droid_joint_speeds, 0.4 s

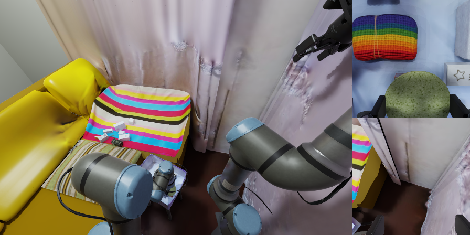R joints 24 -87 25 -39 -65 -63, 365 -525 729, 48 -1 -87, -2 -100 0, 88. L joints -117 -108 -143 -20 89 -82, 256 20 -63, 0 0 -100, 82 -57 0, 79. Camera -111 -17 977, 70 -5 -71, -10 -99 -3

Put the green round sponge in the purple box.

[0.00, 0.00, 0.00, 0.00, 0.00, 0.00, 0.00, 0.03, 0.11, 0.02, -0.14, 0.00, 0.05, 0.00]
